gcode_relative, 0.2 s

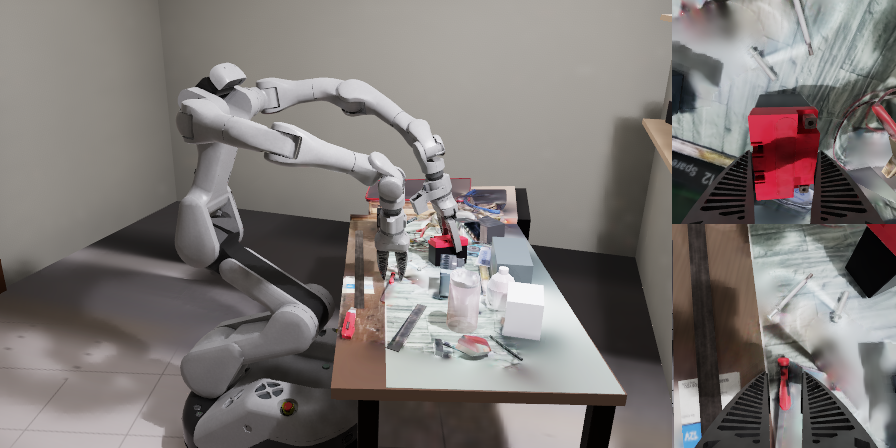R 546 7 19, -3 26 -97, 99 13 0, 43. L 691 211 70, 26 17 -95, -56 83 0, 84. Camera 972 -1666 815, -32 88 -34, 94 34 0

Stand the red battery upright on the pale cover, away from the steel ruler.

T1 G91 G1 X0.8 Y0.5 Z1.1 A0.0 B0.0 C0.0 S44.2
T2 G91 G1 X1.7 Y0.7 Z2.3 A0.0 B0.0 C0.0 S42.8
